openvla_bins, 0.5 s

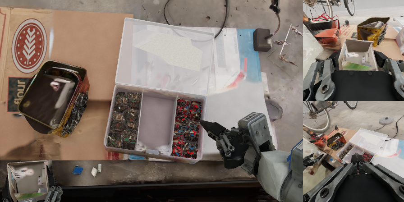R 102 44 685, -58 -40 71, 80 -45 40, 0. L -273 158 766, -31 -74 60, 95 -22 21, 83. Camera 849, 8 -33 -94

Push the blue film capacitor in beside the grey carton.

85 141 132 137 128 103 0 135 145 121 122 131 129 192
